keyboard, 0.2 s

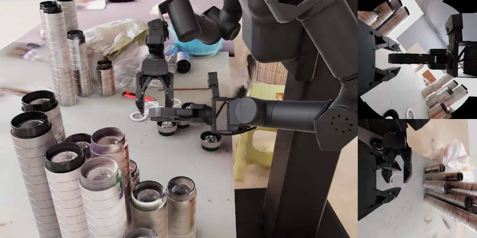R -72 536 891, 0 76 -65, -100 0 0, 61. L -74 539 892, -100 0 1, 1 64 77, 58. Camera 695, 0 53 85, 100 -1 0

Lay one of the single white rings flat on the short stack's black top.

R> d1 r10 w10 z22 L> d3 f1 s12 i1 q1 x10
